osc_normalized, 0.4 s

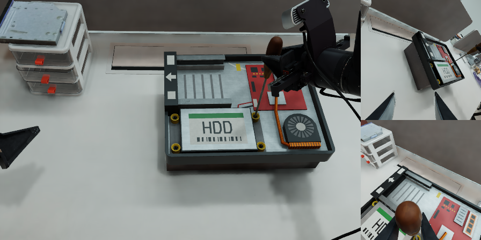R 418 -168 274, 70 54 -47, 61 -80 -3, 23. L 297 240 213, 71 -64 -29, -31 -65 69, 44. Camera -11 -3 701, 57 -1 -82, 0 -100 2

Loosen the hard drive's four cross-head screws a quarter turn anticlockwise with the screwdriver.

[0.008, -0.002, 0.000, 0.005, 0.007, 0.620, 1.00, 0.000, 0.000, 0.000, 0.000, 0.000, 0.000, -0.01]
